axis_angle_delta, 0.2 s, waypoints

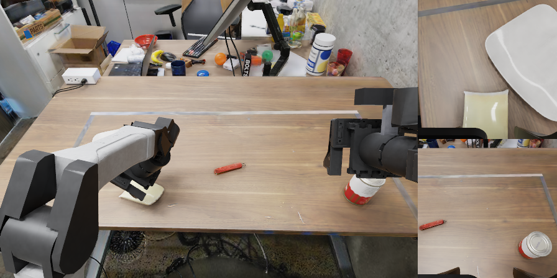R 334 -248 236, 76 0 -65, -1 -100 -1, 74. L 407 222 46, 23 59 -77, 95 -31 4, 74. Camera 21 19 641, 69 2 -73, 2 -100 -2

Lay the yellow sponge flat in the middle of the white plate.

left position: 0.0 0.6 -3.3; rotation: 0.33 0.86 -0.39 2.8
